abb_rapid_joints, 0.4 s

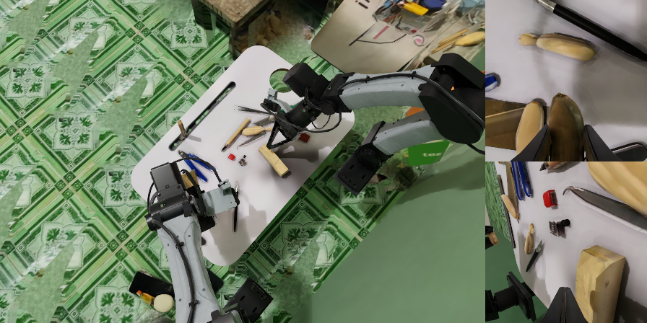R joints 8 78 26 -12 -51 30, 221 -115 54, 16 81 -57, -9 -56 -82, 0. L joints -26 89 57 -53 13 87, 233 125 62, -2 -24 -97, -92 38 -7, 23. Camera 104 130 878, 17 -19 -97, -75 -67 0
T_ROB_R: MoveAbsJ [8.4,78.3,26.3,-12.5,-51.1,30.5], vmax, fine, tool0;
T_ROB_R: g_MoveTo 0.0;
T_ROB_L: MoveAbsJ [-25.8,89.0,57.4,-53.2,13.3,87.0], vmax, fine, tool0;
T_ROB_L: g_MoveTo 23.4;

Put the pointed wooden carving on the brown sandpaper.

T_ROB_L: MoveAbsJ [-23.0,104.8,75.6,-59.2,12.2,99.7], vmax, fine, tool0;
T_ROB_L: g_MoveTo 19.7;
